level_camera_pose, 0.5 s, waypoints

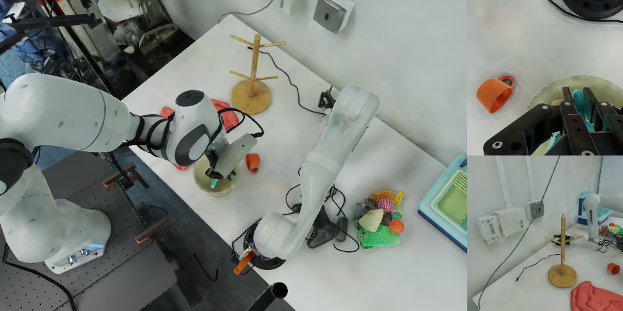R -11 937 313, 27 93 -24, -66 0 -75, 18. Camera 1093, 0 93 37, 100 0 0
R497734328527593476434500425018

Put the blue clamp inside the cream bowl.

R497737328527593476434500425000
